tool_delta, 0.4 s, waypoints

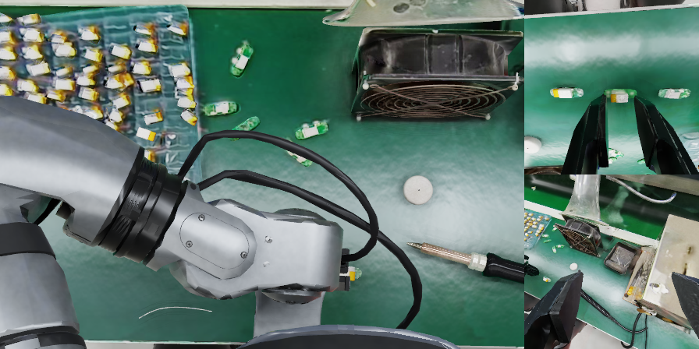R 317 487 46, -31 61 73, 93 5 36, 80. L 19 735 27, 0 100 0, -100 0 8, 24. Camera 753, 0 99 14, 100 0 0

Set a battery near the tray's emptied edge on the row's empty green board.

R500500500500500500501 L478527472501500507501
